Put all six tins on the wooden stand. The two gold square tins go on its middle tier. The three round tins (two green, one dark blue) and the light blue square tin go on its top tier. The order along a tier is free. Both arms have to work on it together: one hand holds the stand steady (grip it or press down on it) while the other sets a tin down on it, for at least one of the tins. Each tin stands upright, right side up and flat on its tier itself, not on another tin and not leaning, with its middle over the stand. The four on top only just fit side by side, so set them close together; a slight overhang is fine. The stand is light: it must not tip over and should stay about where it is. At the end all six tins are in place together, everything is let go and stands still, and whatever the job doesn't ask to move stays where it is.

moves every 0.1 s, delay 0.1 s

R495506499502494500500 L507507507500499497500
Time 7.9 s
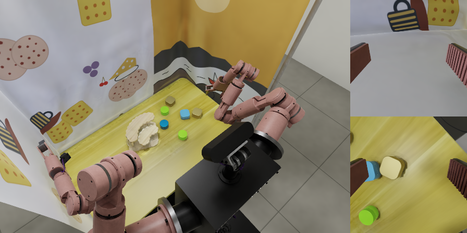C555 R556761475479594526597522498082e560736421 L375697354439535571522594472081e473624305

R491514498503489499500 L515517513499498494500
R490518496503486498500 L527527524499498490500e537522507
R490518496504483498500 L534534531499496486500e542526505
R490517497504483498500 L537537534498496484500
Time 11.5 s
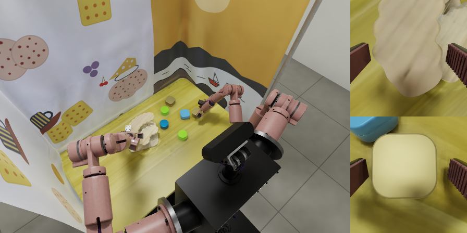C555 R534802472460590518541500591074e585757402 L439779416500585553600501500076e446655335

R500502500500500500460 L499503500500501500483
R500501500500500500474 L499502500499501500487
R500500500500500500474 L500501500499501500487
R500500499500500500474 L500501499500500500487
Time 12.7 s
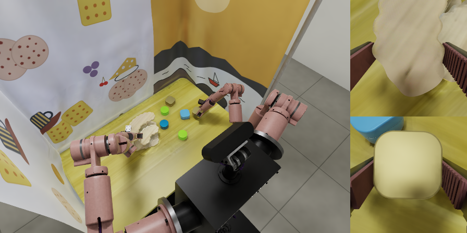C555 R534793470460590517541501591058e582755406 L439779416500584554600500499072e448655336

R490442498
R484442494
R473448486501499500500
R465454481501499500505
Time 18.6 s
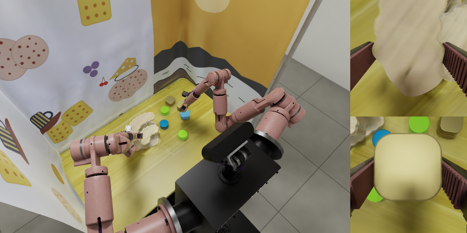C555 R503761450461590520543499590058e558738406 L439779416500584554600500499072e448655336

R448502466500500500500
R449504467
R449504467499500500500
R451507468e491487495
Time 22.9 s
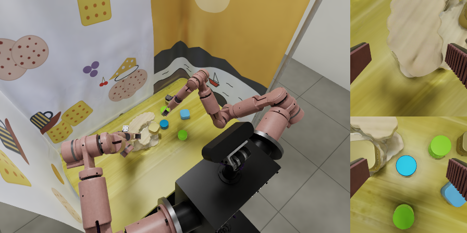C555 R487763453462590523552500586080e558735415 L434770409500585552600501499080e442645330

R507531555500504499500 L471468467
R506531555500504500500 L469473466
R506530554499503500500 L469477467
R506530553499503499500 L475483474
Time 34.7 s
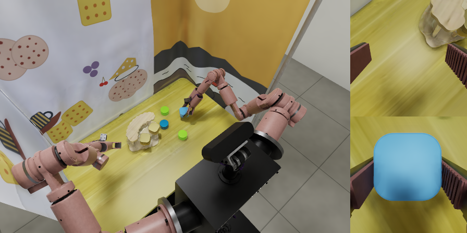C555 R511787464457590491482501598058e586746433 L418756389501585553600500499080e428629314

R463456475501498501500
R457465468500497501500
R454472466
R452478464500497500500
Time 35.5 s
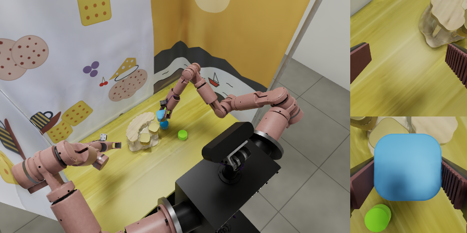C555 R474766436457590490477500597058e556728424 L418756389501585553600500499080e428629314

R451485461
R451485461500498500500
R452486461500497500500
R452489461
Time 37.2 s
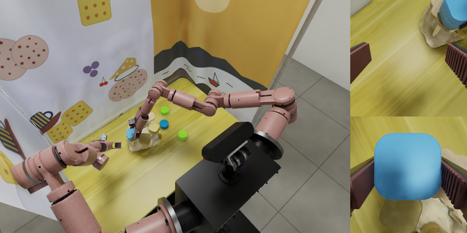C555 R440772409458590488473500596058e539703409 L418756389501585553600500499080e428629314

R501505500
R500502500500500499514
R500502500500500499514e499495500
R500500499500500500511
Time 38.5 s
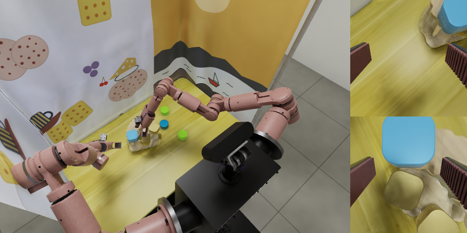C555 R454767413457589487471500596070e547720411 L418756389501585553600500499080e428629314

R558515517499499503511
R559520517499499503508
R558522517499499503500
R558524516499499503500
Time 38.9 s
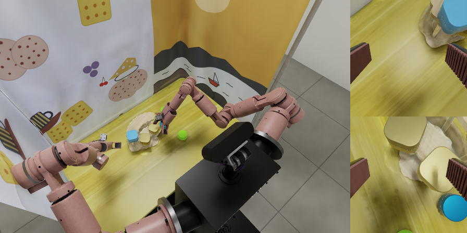C555 R478774420453587484469500595080e565740414 L418756389501585553600500499080e428629314

R557524516499499503500e549534499
R557524516500499502500e549529497
R556522515499499502500
R545518513
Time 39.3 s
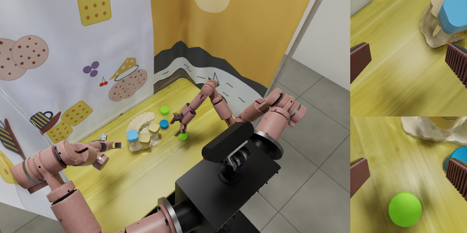C555 R502783426449584482466500594080e584753415 L418756389501585553600500499080e428629314

R533514510500500501500
R517507504
R506504501
hold
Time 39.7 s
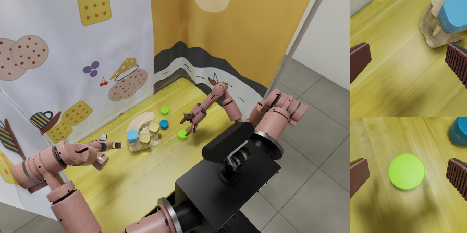C555 R511787429449584482466500594080e594757415 L418756389501585553600500499080e428629314

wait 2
R499511498
R498522496
R500527496
R500527498
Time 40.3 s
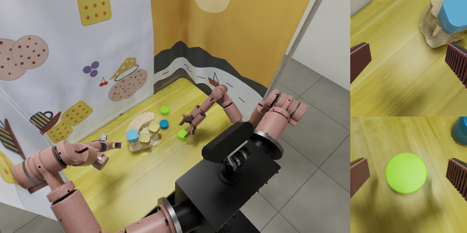C555 R509794429448584482466499594080e597758412 L418756389501585553600500499080e428629314

R501522498
R501517498
R501510499499500499460
R501505500499500499460
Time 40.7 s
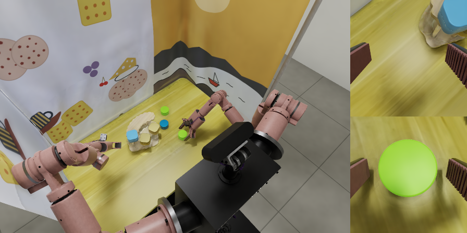C555 R510801428449584481466500594072e599759410 L418756389501585553600500499080e428629314

R500502500500500500460
R500500500500500500475
R500500500500500500475
R500500500500500500475
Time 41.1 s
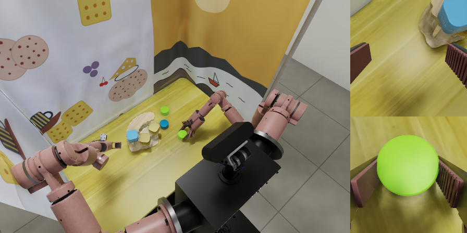C555 R510802428449584481466501594054e599758410 L418756389501585553600500499080e428629314

R499490500500500500505
R498479500
R490463501
R483452501
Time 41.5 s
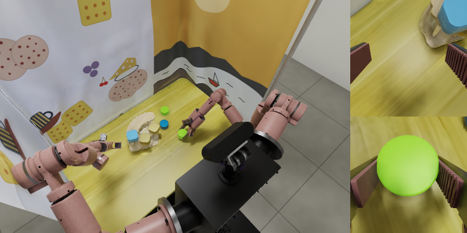C555 R508793428450584481466501594054e593756413 L418756389501585553600500499080e428629314

R471450502
R462454502501501501500
R454460502
R450465501
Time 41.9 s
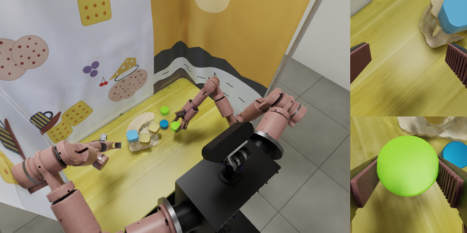C555 R494775429449584482467500595054e577748419 L418756389501585553600500499080e428629314

R447470500
R444474500500501500500
R443478500
R444480500
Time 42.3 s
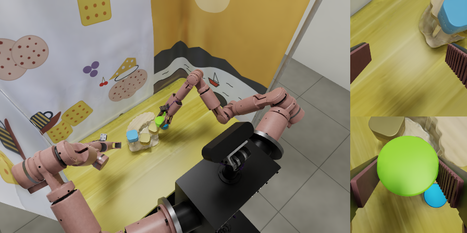C555 R471764429449584483469500595054e559732421 L418756389501585553600500499080e428629314

R444480500
R443480500e465449495
R444484499500500501500e468442495
R445487497
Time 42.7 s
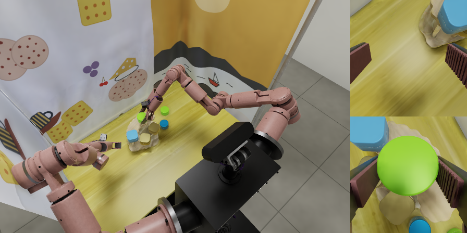C555 R446757430448584483470500595054e546714420 L418756389501585553600500499080e428629314

R468503498
R491517497
R499516500
R501505500
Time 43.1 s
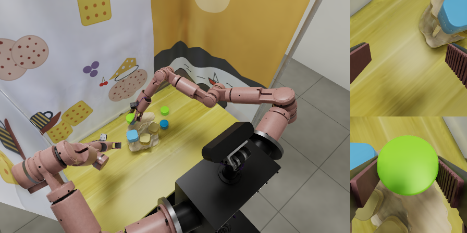C555 R438761429448584483469501595054e541701420 L418756389501585553600500499080e428629314

hold
hold
hold
hold
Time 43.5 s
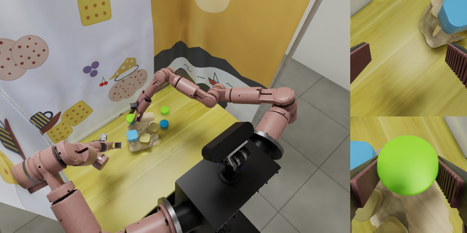C555 R438761429448584483469500595054e541702420 L418756389501585553600500499080e428629314

R500508499500501499500
R501517498
R501520498
R501520500
R501516500
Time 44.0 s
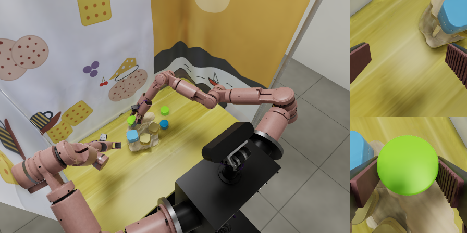C555 R438768430449584484470500595054e542704420 L418756389501585553600500499080e428629314

R501512500
R500508500
R500505500
R500502500501500500514
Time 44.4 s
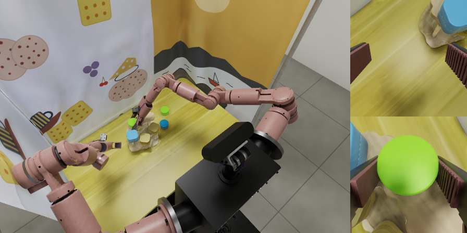C555 R439772430449584484470500595054e542706420 L418756389501585553600500499080e428629314

R500501500501500500514
R500501499500500500511
R500500500
hold
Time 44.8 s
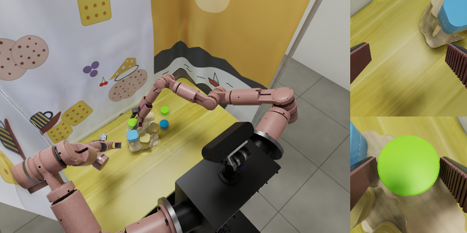C555 R439773430449584484470500595067e542706419 L418756389501585553600500499080e428629314

hold
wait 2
R507491502
R514482504
R528479511
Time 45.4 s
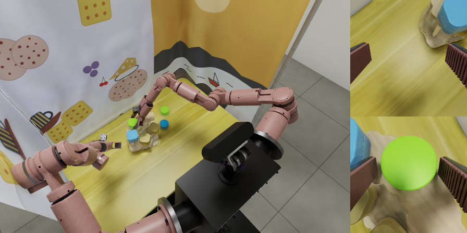C555 R441768430449584484470500595067e544710420 L418756389501585553600500499080e428629314

R541478517501501499500
R548496523501502497514
R550511524501502496514
R549525524501502496511
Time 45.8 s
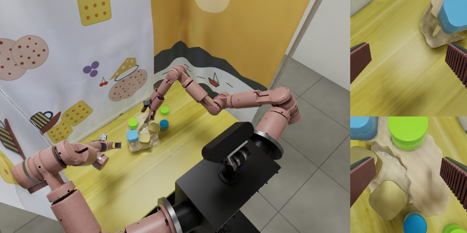C555 R460765438452586485471500596078e551723422 L418756389501585553600500499080e428629314

R545531523501502496500
R542537521501503496500e524528501
R538539519501502496500e524527498
R526534512500501497500
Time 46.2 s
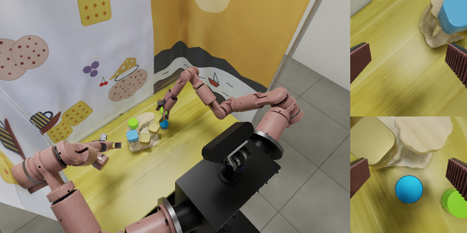C555 R476777446455589488474500596080e560733424 L418756389501585553600500498080e428629314

R514528507
R506515502
R502505500
hold
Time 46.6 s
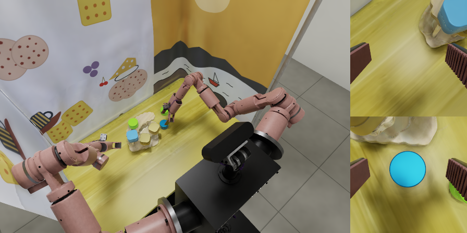C555 R482787448457590488474501597080e565739424 L418756389501585553600500498080e428629314

hold
R499511499501501499500
R498523498
R500528499
R501528499
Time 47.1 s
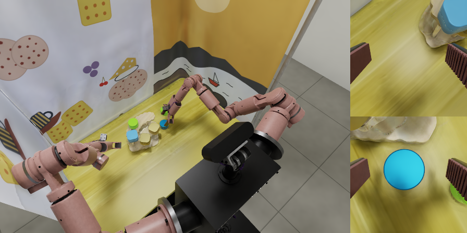C555 R481793449457590490475499597080e566740423 L418756389501585553600500498080e428629314

R501523499
R501517499
R500510499500500499460
R500505499500500499460
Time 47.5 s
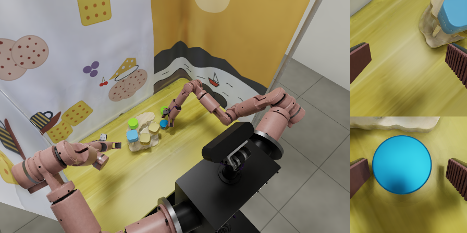C555 R481802448458590490475500597072e568742421 L418756389501585553600500498080e428629314

R500502500500500500460
R500500500500500500474
R500500500500500500474
R500500500500500500474
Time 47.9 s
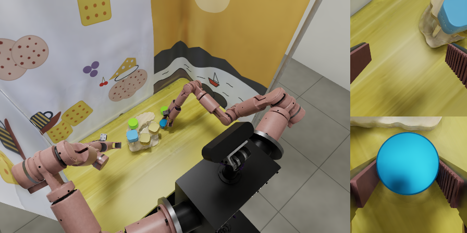C555 R481802448458590490475500597054e568742421 L418756389501585553600500498080e428629314

R501491500500500500505
R502481500
R508466502
R514456502
